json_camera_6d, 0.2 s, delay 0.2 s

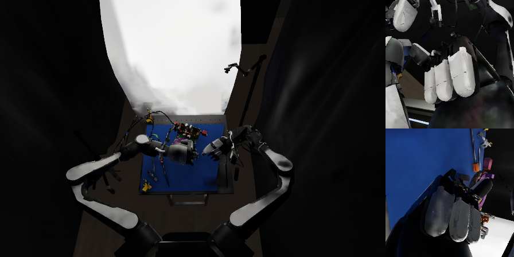R 60 122 1176, -98 -11 -19, 22 -44 -87, 25, tips 47 100 66, 49 48 71, 27 75 4, 40 74 -11, 54 71 -26. L -1 96 1104, 45 30 84, 75 38 -54, 11, tips 31 -93 69, 27 -57 71, 13 -73 13, 26 -76 -3, 41 -77 -15. Camera 1206, 0 -53 -85
{"right": {"position": [0.060, 0.122, 1.176], "rotation": [-0.018, 0.893, -0.450, 0.218, -0.435, -0.873], "gripper": 0.025, "thumb": [0.047, 0.100, 0.066], "index": [0.049, 0.048, 0.071], "middle": [0.027, 0.075, 0.004], "ring": [0.040, 0.074, -0.011], "little": [0.054, 0.071, -0.026]}, "left": {"position": [-0.001, 0.096, 1.104], "rotation": [0.481, -0.875, 0.051, 0.753, 0.383, -0.536], "gripper": 0.011, "thumb": [0.031, -0.093, 0.069], "index": [0.027, -0.057, 0.071], "middle": [0.013, -0.073, 0.013], "ring": [0.026, -0.076, -0.003], "little": [0.041, -0.077, -0.015]}}

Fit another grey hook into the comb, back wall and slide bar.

{"right": {"position": [0.048, 0.131, 1.175], "rotation": [-0.093, 0.715, -0.693, 0.204, -0.668, -0.716], "gripper": 0.031, "thumb": [0.047, 0.099, 0.066], "index": [0.049, 0.049, 0.071], "middle": [0.027, 0.075, 0.004], "ring": [0.040, 0.074, -0.011], "little": [0.054, 0.071, -0.026]}, "left": {"position": [0.001, 0.099, 1.105], "rotation": [0.497, -0.867, 0.041, 0.741, 0.399, -0.541], "gripper": 0.000, "thumb": [0.031, -0.093, 0.069], "index": [0.027, -0.057, 0.071], "middle": [0.013, -0.073, 0.013], "ring": [0.026, -0.076, -0.003], "little": [0.041, -0.077, -0.015]}}
